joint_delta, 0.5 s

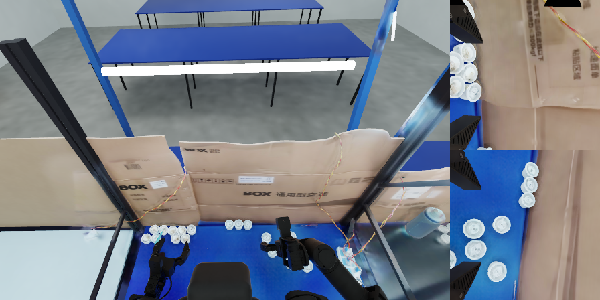R joints 8 -55 -10 -144 -135 57 -84, 334 -243 153, 48 10 -87, 13 -99 -4, 108. L joints 47 14 9 -142 13 15 -3, 374 226 123, 95 -16 -26, -16 -99 -1, 108. Camera -55 -34 1188, 69 1 -72, -1 -100 -3

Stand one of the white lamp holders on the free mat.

R341321673547334396488500
